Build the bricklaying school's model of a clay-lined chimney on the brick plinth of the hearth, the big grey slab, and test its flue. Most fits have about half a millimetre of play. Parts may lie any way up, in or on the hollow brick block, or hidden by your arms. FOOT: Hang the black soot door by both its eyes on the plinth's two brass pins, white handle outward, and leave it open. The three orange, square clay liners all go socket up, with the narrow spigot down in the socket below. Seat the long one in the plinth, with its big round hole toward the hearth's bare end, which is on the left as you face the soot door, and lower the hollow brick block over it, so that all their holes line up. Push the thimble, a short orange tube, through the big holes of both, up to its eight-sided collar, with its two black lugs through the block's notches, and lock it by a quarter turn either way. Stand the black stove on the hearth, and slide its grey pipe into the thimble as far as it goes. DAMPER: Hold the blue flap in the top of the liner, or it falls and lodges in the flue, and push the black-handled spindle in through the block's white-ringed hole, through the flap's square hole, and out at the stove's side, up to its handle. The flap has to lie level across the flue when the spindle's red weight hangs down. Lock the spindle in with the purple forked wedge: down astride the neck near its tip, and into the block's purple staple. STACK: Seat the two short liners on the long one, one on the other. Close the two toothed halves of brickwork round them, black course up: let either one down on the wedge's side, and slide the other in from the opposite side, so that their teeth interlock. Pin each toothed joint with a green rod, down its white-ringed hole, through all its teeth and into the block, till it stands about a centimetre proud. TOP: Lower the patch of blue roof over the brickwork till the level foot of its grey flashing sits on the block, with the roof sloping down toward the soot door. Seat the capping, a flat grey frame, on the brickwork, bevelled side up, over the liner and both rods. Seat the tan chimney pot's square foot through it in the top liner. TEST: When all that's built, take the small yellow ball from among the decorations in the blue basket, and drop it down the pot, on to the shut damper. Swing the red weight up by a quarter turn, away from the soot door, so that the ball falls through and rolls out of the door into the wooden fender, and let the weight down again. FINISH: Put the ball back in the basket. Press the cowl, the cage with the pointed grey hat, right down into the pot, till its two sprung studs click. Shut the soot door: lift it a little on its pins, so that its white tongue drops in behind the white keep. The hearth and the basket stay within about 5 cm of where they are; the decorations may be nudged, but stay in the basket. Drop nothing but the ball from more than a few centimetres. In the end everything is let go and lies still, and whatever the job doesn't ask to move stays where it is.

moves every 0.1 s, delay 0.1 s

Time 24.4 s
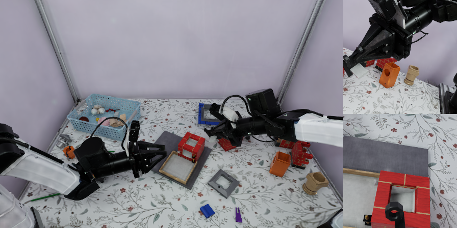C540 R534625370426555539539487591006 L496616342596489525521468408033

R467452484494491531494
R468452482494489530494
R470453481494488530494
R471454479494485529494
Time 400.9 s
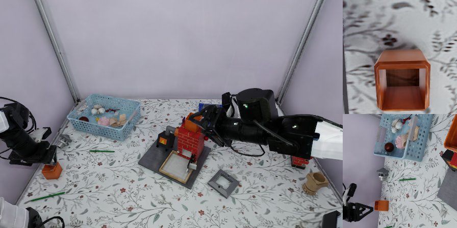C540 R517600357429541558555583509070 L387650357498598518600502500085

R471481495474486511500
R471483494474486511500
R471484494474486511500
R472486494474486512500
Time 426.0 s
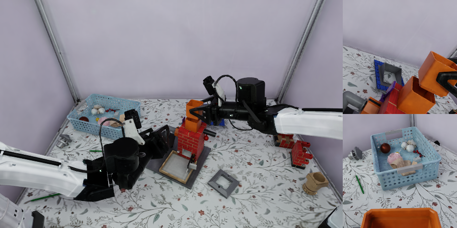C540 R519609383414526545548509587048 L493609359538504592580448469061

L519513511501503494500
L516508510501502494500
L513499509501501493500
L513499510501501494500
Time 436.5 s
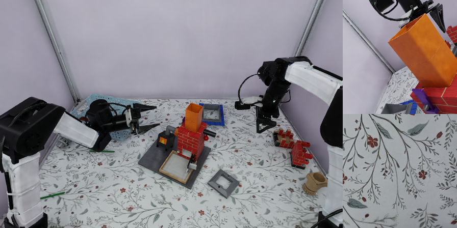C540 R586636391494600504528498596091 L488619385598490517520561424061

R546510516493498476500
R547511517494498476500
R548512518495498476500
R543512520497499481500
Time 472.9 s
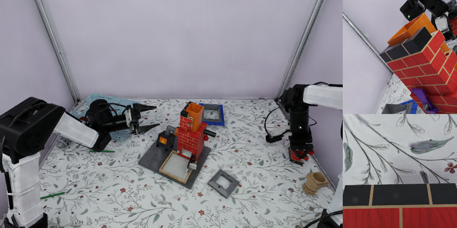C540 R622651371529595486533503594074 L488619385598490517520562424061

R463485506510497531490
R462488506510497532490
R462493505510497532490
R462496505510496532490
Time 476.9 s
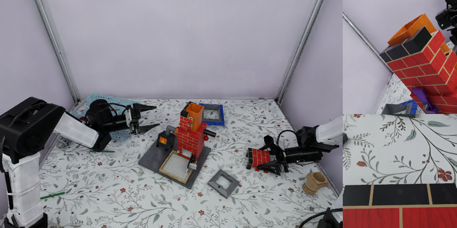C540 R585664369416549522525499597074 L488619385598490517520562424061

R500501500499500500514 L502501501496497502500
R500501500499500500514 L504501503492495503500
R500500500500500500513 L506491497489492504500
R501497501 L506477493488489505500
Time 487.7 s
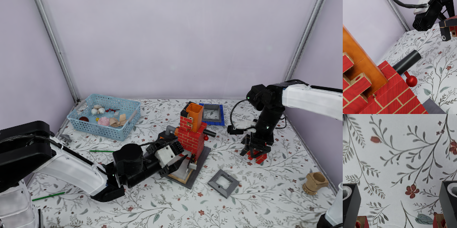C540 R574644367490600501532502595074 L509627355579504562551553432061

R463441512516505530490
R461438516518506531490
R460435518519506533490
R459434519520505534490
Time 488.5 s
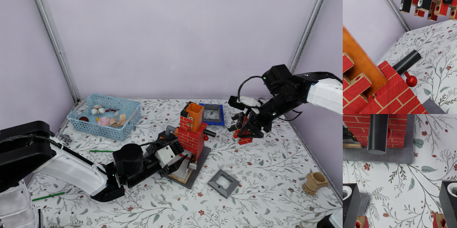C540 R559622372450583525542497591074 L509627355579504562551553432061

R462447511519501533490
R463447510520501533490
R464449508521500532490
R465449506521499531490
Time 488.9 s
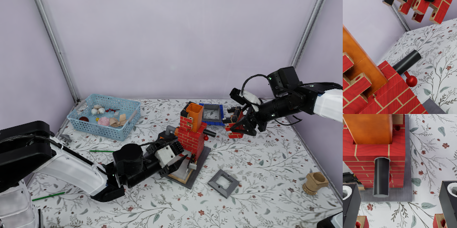C540 R553617373436567536547498588074 L509627355579504562551553432061

R467451506521499530490
R469452506521498529490
R471456504521498528490
R473457502521498527490
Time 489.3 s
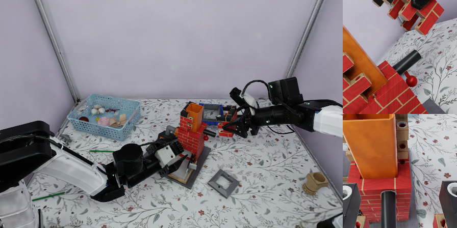C540 R547617374426551543550500586074 L509627355579504562551553432061

R475462500520498525490
R477466498518498522490
R479471499516498519490
R480476501513498515490
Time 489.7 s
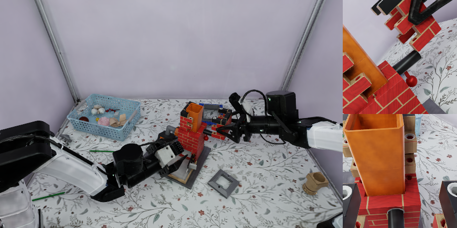C540 R542620374421538548552502586074 L509627355579504562551553432061

R483476502511498512490
R484479505510499510490
R484479505509499509490
R484480505509499508490
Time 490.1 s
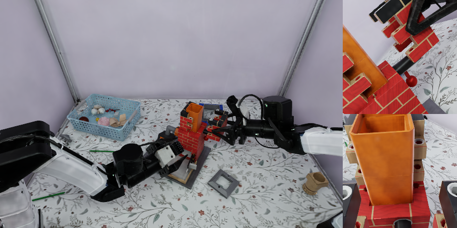C540 R539621374419533548551502586074 L509627355579504562551553432061

R485481504508498507490
R486480503508498507490
R486478503508498507490
R486477503508498507490
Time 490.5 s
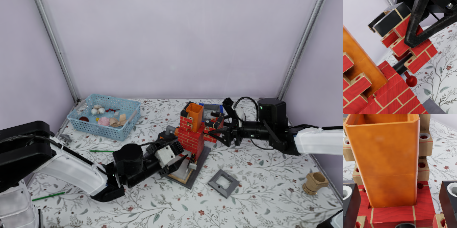C540 R537624375418533547551503586074 L509627355579504562551553432061

R487476503508498507490
R485477502508498507490
R485477502508497507490
R485477502508497507490
R485477502508497507490
R485477502508497507490
R485477502508497507490
R485477502508497507490
R485477502508497507490
R485477502508497507490
R485477502508497507490
R485477502508497507490
R485477502508497507490
R485477502508497507490
R485477502508497507490
R500500500500500500490
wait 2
R497493500502499502490
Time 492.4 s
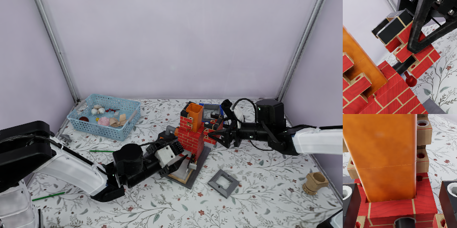C540 R537628375420536547552505585074 L509627355579504562551553432061

R496486500505499503490
R496484500506499503490
R497484501506499503490
R498485500505499503490
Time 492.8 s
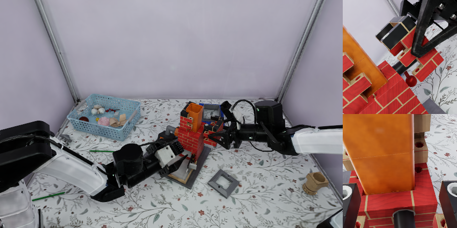C540 R537629375420538547552506585074 L509627355579504562551553432061

R500486498504499503490
R503485496504498503490
R505485495504498503490
R504484494505498504490
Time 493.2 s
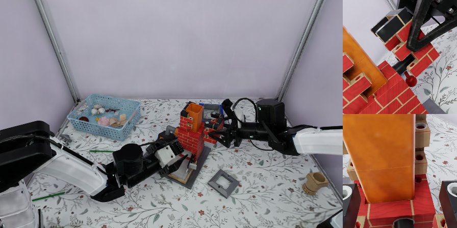C540 R537625375419534548552504585074 L509627355579504562551553432061

R504483494506497504490
R504481494506497505490
R503479495507497505490
R503480495507498505490
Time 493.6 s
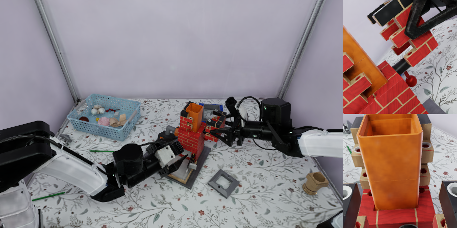C540 R538621374417529548550501586074 L509627355579504562551553432061

R502481496507498505490
R500485498505499504490
R498488501504499504490
R494492503502500503490
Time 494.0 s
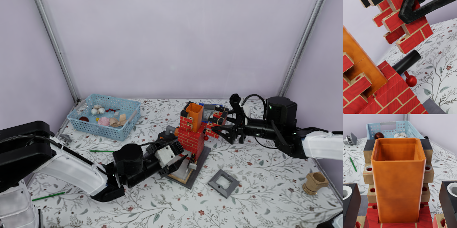C540 R538616373415522549549497587074 L509627355579504562551553432061

R491496504
R489499506
R488502507
R489502509
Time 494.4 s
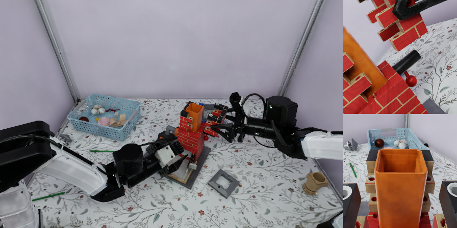C540 R536615373415520548548495587074 L509627355579504562551553432061

R490499510498501501490
R490496511
R490495510
R491496509499500501490
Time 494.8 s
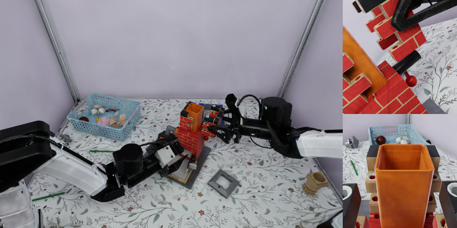C540 R534616374415521548548496588074 L509627355579504562551553432061

R492497508
R494496508
R495497507
R495497506
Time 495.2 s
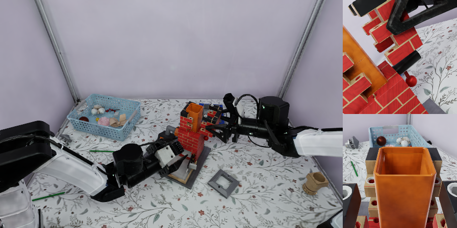C540 R533616374414521547548496588074 L509627355579504562551553432061

R495496506
R495496506
R496496506
R497497505
R499499503
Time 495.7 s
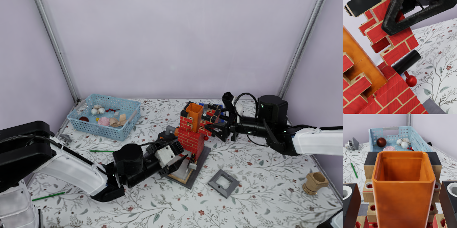C540 R532616375414520547548496588074 L509627355579504562551553432061

hold
hold
hold
hold
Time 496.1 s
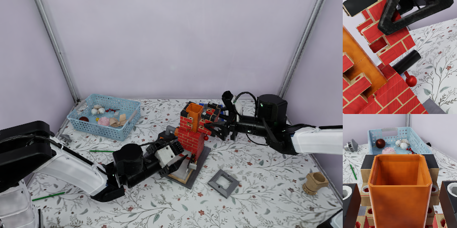C540 R532615376414520548548497588074 L509627355579504562551553432061

hold
R500504500499500499490
R500507500498500498490
R499510500497500497490
R498511500496500496490
R498511500496500496490
R498510501496500496490
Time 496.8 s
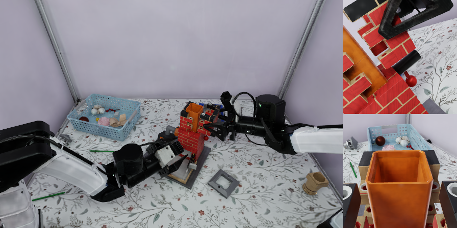C540 R531617376415522547548498588074 L509627355579504562551553432061

R498510502497500497490
R497510502498500497490
R497510500498499497490
R498509499498499497490
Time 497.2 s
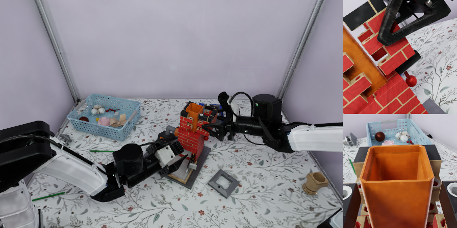C540 R530618377415525547549500587074 L509627355579504562551553432061

R499506499
R500505499
R500505499
R501505499
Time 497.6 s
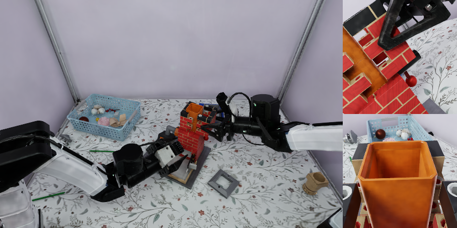C540 R530619377415526547548500588074 L509627355579504562551553432061

R501505499
R501504499
R501502499
hold
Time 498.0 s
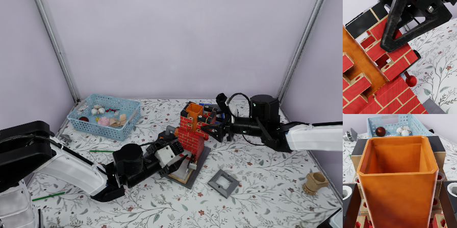C540 R530620377416527546548501588074 L509627355579504562551553432061

hold
hold
hold
hold
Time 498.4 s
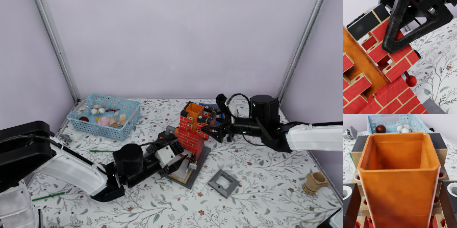C540 R530620377416528546548500588074 L509627355579504562551553432061

R500498501501501501490
R499497502502501502490
R497498503
R496498503502500502490
R494500504
R493499504
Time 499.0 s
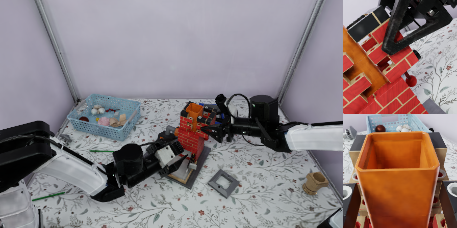C540 R530621377416527546548500588074 L509627355579504562551553432061

R492499504
R492500503
R493500502
R494500503
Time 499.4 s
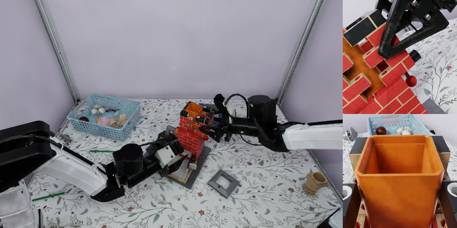C540 R528621378415526546547499588074 L509627355579504562551553432061

R495500502
R497500502
R498500501
R498501501
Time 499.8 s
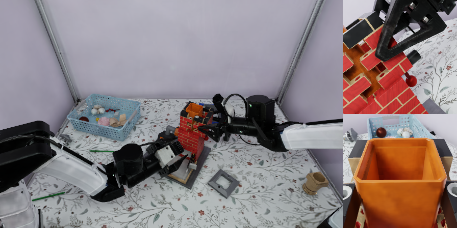C540 R527621378415526546547499588074 L509627355579504562551553432061

R498500501
R498501501
hold
hold
hold
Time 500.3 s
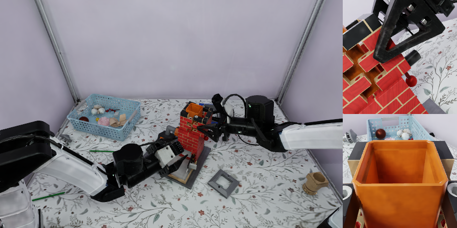C540 R527621379415525546548498588074 L509627355579504562551553432061

hold
hold
R500500500
R500500501
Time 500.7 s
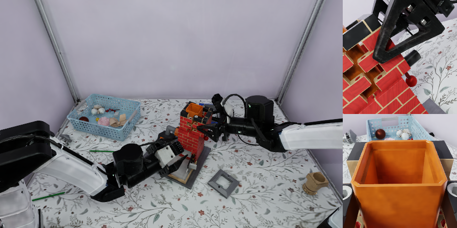C540 R527621379415525547548499588074 L509627355579504562551553432061

R498500502
R496500503
R495500503
R494500503499500500490
R496501503
R496501502
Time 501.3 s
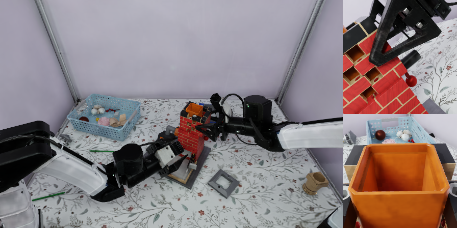C540 R525621380415525547548499588074 L509627355579504562551553432061

R498501501
hold
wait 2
R499501501
R498501501
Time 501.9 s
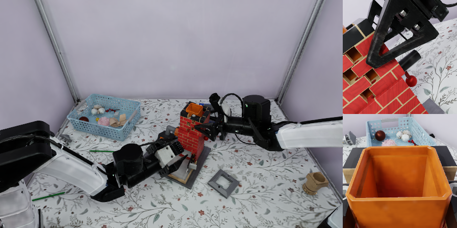C540 R525621380415525547548499588074 L509627355579504562551553432061

R497501502
R497501502
R497501502
R497501502
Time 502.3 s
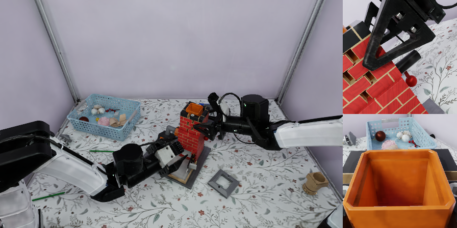C540 R524621381415525546548499588074 L509627355579504562551553432061

R496501502
R496501502
R497501502
R498501501
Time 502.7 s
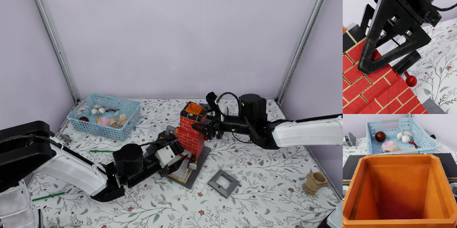C540 R522621381415525546548499588074 L509627355579504562551553432061

hold
hold
hold
hold
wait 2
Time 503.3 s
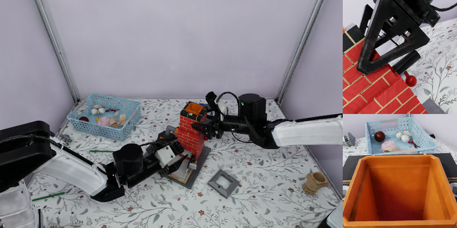C540 R522621382415525546548500588074 L509627355579504562551553432061

hold
R499501500500500500518 L496511499497500505500
R500500500500500500518 L492522499493500510500
R500500500500500500516 L482529497489499516500
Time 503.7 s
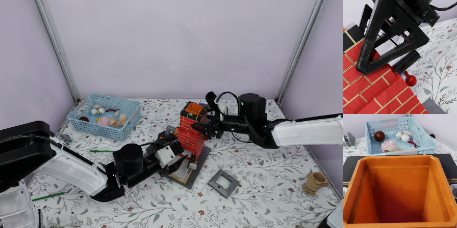C540 R522621382415526546548500588083 L509628355578505562550553432061

R503498500 L473531494486499520500
R507497499 L464522493485498519496
R510498496500499500500 L458517493484497518500
R517496491 L455520492483497519495
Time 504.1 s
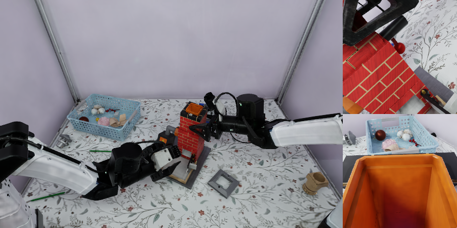C540 R521622382415526546548500588091 L502633353576523561542554428059

R522494486500498500500 L454525490482497521500
R528487481501497502500 L453528489481498522500
R532482479503496504500 L452529487481498523500
R529479481506494506500 L451527486481498523495
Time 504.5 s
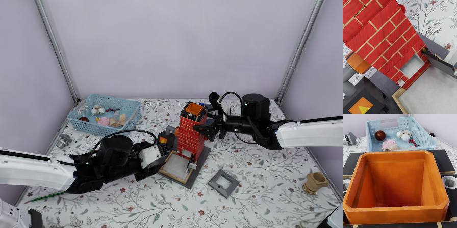C540 R525619380415525546548501588091 L490635352568541560536552423056

R525479483507492508500 L451522486481498522495
R521480489509491510500 L451516486481498521495
R519480492509490512500 L450512486482498521500
R519478493510490513500 L448511485482498522500
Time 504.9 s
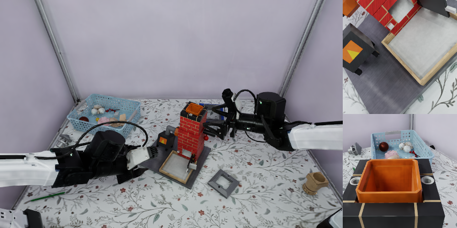C540 R533614379412517544545499589091 L476640349556562554530546416050

R518480493510490514500 L447511484481499523500
R519486495508490513500 L446510484481499524495
R520491496507490512500 L445509483481499524495
R521496498505492510500 L444509482481499524500
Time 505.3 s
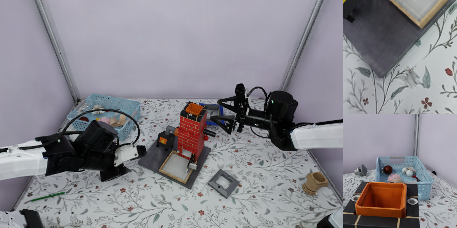C540 R538608380408501540540496592091 L462641348540579546526538411046

R520501499503494508500 L443508482481499524500
R516506498501495505500 L443508483481499524500
R513509497499497503500 L443509483481499525500
R510508495498498501500 L443510483480499525500
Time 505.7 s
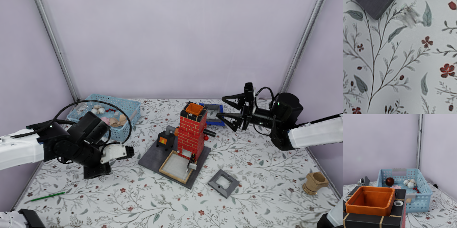C540 R542607383407492536536495593091 L447643346521591535523530407045

R507507494 L442508484480499526500
R506507494 L442507485481498526500
R506508494 L441505485481498526500
R506508495 L441505485482498526500
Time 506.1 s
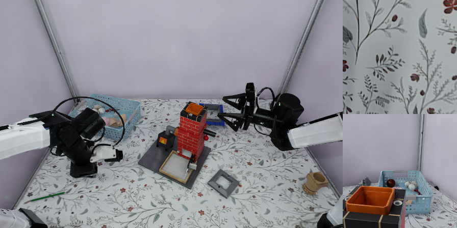C540 R543607383407491535535495593091 L433645345501598520522519404045

R506508495 L444504487482498524500
R506507496 L457501488486500519500
R504504496 L464502491488500516500
R502500497 L469502492490500513500
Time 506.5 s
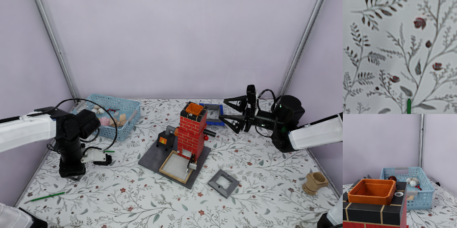C540 R544610382407493535535497594091 L420648344482598507523511403045

R500498498 L471503494490499512500
R500496499 L474505492490499510500
R500496499 L479505490491499508500
R500496499 L482505489492499507500
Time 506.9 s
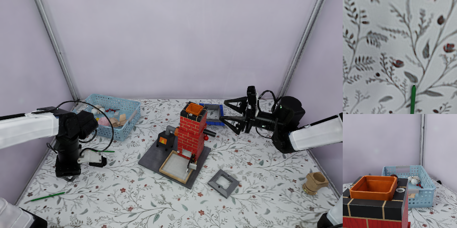C540 R544610382406493534535498594091 L414650345475597502524508403045

R500496499 L484506488492499506500
R500497500 L486506488492500505500
R500497500 L486507485492500505500
L487506484492500505500
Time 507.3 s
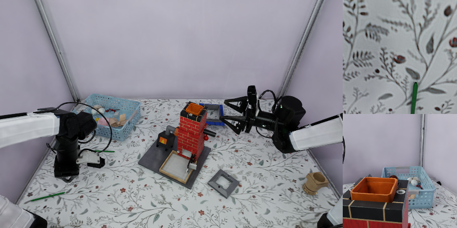C540 R544610381406493534535498594091 L412652345473596500525507403045

L487506482492500505500
L488504484492500504500
L489502486493500504500
L490501487493500504500
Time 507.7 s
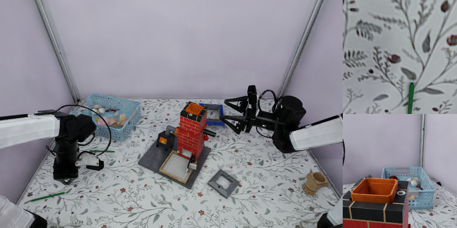C540 R544609381406492534535497594091 L410653343472596498525506403045

L491501487493500504500
L491501487493500504500
L491501487493500504500
L492500487494500504500
L493499489495500503500
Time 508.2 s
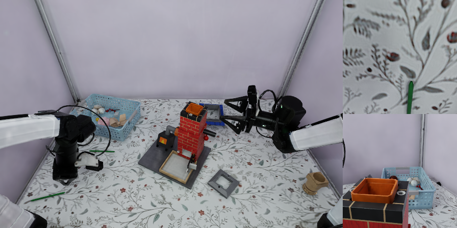C540 R544609381406492534535497594091 L409653343471596497525504403045

L496499492496500502500
L498499496
L499499498
hold
